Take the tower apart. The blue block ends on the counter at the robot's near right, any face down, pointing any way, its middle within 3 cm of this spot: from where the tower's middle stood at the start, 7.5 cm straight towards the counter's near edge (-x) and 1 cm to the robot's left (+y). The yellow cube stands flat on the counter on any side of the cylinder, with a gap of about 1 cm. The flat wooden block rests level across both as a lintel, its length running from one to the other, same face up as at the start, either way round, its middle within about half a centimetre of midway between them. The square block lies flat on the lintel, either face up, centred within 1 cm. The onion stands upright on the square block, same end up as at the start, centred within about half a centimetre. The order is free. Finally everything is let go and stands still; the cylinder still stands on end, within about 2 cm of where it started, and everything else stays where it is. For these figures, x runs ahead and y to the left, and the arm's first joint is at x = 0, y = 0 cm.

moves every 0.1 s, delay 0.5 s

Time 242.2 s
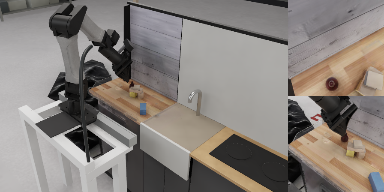C530 R479657570568571518524501403055

R499502498
R499501498
hold
hold
hold
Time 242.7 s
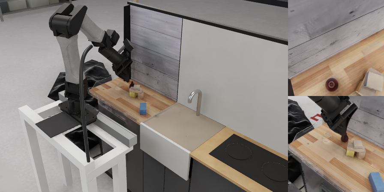C530 R479658570569570517525499403055

hold
R506506506502500500500
R511512512503499499500
R514517514
R514518513
R512510510503500500500
R510508510504500500500
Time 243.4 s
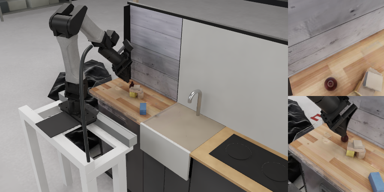C530 R479658570569570517526498404055

R509507509504500500500
R508508508503500501500
R506509506
R504509504
R503507504503499502500
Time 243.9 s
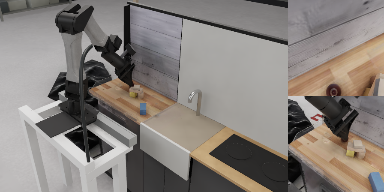C530 R483665573570570517527497404055

R502508503
R501508503502499502500
R500508503501499503500
R499506502501499503500
R499504502502499503500
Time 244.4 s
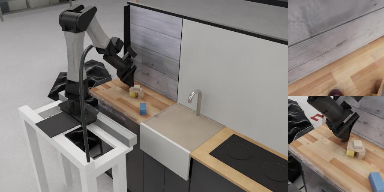C530 R484668574570569517526497404055

R500503503502499502500
R499503503502499503500
R500502503502500503500
R499502503502500503500
R500502502
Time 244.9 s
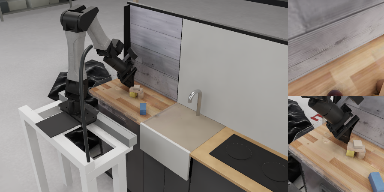C530 R485670573570569517526496404055

R500501503
R500500502
R500499502
R501498502
R501498502
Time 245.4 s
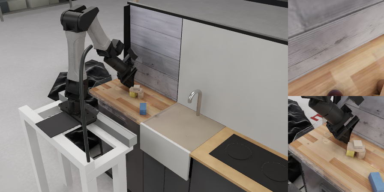C530 R485670573569570517527497404055

R501498502
R501498502
R501498501500500499460
R501498502500500499460
R501498502500500499460
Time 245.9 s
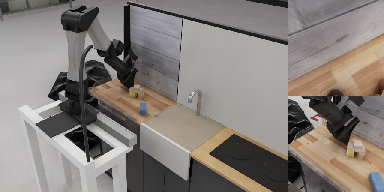C530 R484671574568571518527498404055

R501498501500500499473
R501498501500500499473
R501498501500500499473
R498488498
R494479495
R490467483
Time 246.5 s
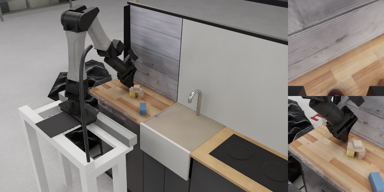C530 R484671574568571518527498404027

R486457472
R486454459
R485462446496501501490
R486472434492500504490
R488479428489499506490
R487495445488497507490
R483508465488495507490
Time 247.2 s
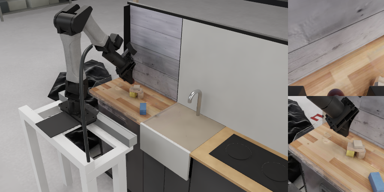C530 R483656572571567523527505404027

R482519481488494508490
R484518486490494507490
R487515489492495505490
R488514490493495505490
R490512491495497504490
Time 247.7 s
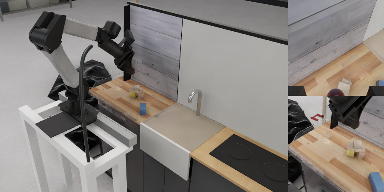C530 R485642555573565520521505402027

R492509494496498503490
R496503497
hold
R501498501
R501498501
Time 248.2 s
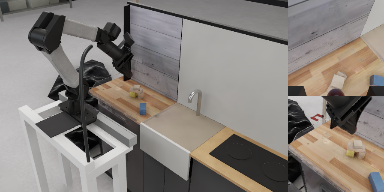C530 R482645552569570518525500403027

R501498501
R501498501
R501498501
R501498501
R501499501
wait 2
R507505502
R513511504
R519516505
R521518507
R519514508
R517510509503498499490
R516508509503498498490
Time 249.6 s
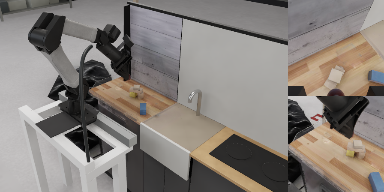C530 R481647551568571517526498404027

R515508508
R513509507
R511507506
R511507504
R511507504
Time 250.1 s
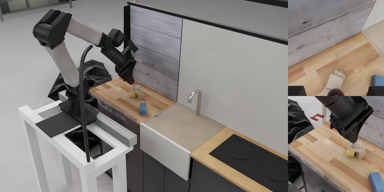C530 R486652552568572517526498403027

R510507503
R509507503
R507505502
R506505502
R505505501
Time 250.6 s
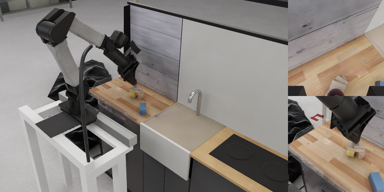C530 R488654553568571518527499404027

R505505501
R505505500
R504504500
R502501501
R501500501
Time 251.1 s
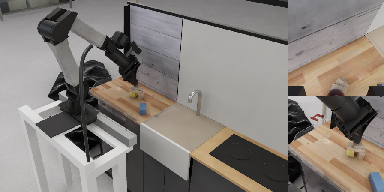C530 R489655554568571519527499404027

hold
hold
hold
hold
R500500500499501501522
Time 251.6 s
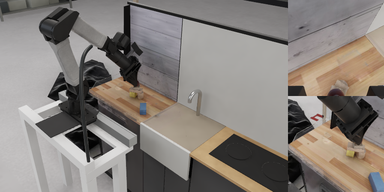C530 R490656554568571518527499404027

R500500500499501501522
R500499500500501501521
R500497500
R495492499
R491488498
R481478495500500500525
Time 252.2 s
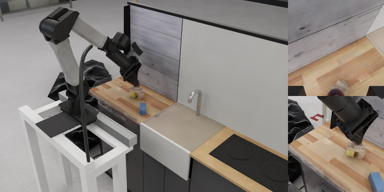C530 R490656554568571518527499404047

R475468494501501499525
R463456491501501499514
R457448486500503499500
R468461484499505499500
R483479483497506500500
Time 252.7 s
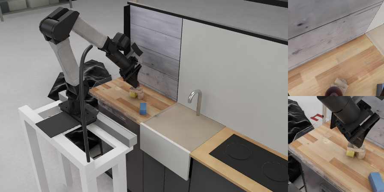C530 R488656553567572518528498404060

R494497482495507501500
R497501485495506501500
R500498490497505500500
R501496493498504499500
R502495496499503499500
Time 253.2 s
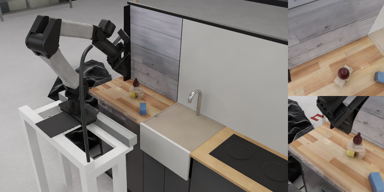C530 R475640554568569525532503405074

R502495499
R502495501
R501498501
hold
hold
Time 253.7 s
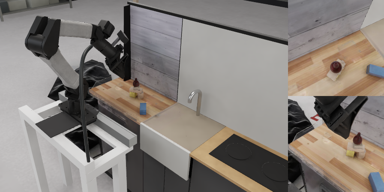C530 R475641550567572518528498404074

hold
hold
hold
hold
hold
